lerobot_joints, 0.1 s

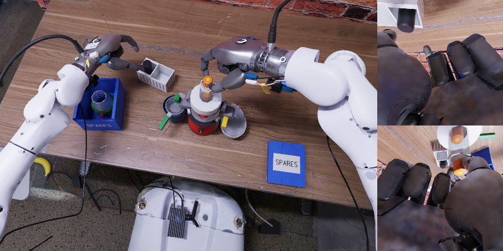R joints -23 -42 -32 -113 -20 2 53, 521 4 259, -14 31 -94, -90 -44 -2, 19, tips -48 -149 228, -47 -177 231, -20 -138 138, 3 -141 131, 16 -149 122. L joints 45 42 19 -91 25 9 -9, 652 250 113, 20 -46 -87, 92 40 0, 53, tips -75 141 214, -75 204 215, -36 150 119, -14 155 117, 2 161 108. Camera 187 0 810, 36 6 -93, 17 -99 0
{"right_j1.pos": -23.4, "right_j2.pos": -41.7, "right_j3.pos": -31.7, "right_j4.pos": -113.4, "right_j5.pos": -19.6, "right_j6.pos": 2.4, "right_j7.pos": 52.6, "right_grip.pos": 20, "right_thumb_x.pos": -47.8, "right_thumb_y.pos": -149.2, "right_thumb_z.pos": 228.2, "right_index_x.pos": -47.1, "right_index_y.pos": -177.1, "right_index_z.pos": 230.6, "right_middle_x.pos": -20.3, "right_middle_y.pos": -137.9, "right_middle_z.pos": 137.8, "right_ring_x.pos": 2.9, "right_ring_y.pos": -141.1, "right_ring_z.pos": 131.1, "right_little_x.pos": 16.3, "right_little_y.pos": -148.9, "right_little_z.pos": 122.2, "left_j1.pos": 45.1, "left_j2.pos": 41.8, "left_j3.pos": 19.0, "left_j4.pos": -91.5, "left_j5.pos": 24.5, "left_j6.pos": 8.9, "left_j7.pos": -8.7, "left_grip.pos": 55, "left_thumb_x.pos": -75.4, "left_thumb_y.pos": 140.7, "left_thumb_z.pos": 214.1, "left_index_x.pos": -74.9, "left_index_y.pos": 203.8, "left_index_z.pos": 215.0, "left_middle_x.pos": -36.4, "left_middle_y.pos": 150.0, "left_middle_z.pos": 118.7, "left_ring_x.pos": -14.3, "left_ring_y.pos": 155.4, "left_ring_z.pos": 116.9, "left_little_x.pos": 2.1, "left_little_y.pos": 160.6, "left_little_z.pos": 108.4}

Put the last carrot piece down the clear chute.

{"right_j1.pos": -23.7, "right_j2.pos": -41.9, "right_j3.pos": -31.8, "right_j4.pos": -113.3, "right_j5.pos": -19.8, "right_j6.pos": 2.5, "right_j7.pos": 52.4, "right_grip.pos": 0, "right_thumb_x.pos": -48.2, "right_thumb_y.pos": -148.5, "right_thumb_z.pos": 228.6, "right_index_x.pos": -46.8, "right_index_y.pos": -176.4, "right_index_z.pos": 230.4, "right_middle_x.pos": -20.3, "right_middle_y.pos": -137.9, "right_middle_z.pos": 137.8, "right_ring_x.pos": 3.0, "right_ring_y.pos": -141.0, "right_ring_z.pos": 131.2, "right_little_x.pos": 16.3, "right_little_y.pos": -148.9, "right_little_z.pos": 122.2, "left_j1.pos": 45.1, "left_j2.pos": 41.8, "left_j3.pos": 19.0, "left_j4.pos": -91.5, "left_j5.pos": 24.5, "left_j6.pos": 8.9, "left_j7.pos": -8.7, "left_grip.pos": 54, "left_thumb_x.pos": -75.4, "left_thumb_y.pos": 140.6, "left_thumb_z.pos": 214.1, "left_index_x.pos": -74.7, "left_index_y.pos": 203.4, "left_index_z.pos": 215.0, "left_middle_x.pos": -36.4, "left_middle_y.pos": 150.0, "left_middle_z.pos": 118.7, "left_ring_x.pos": -14.3, "left_ring_y.pos": 155.4, "left_ring_z.pos": 116.9, "left_little_x.pos": 2.1, "left_little_y.pos": 160.6, "left_little_z.pos": 108.5}
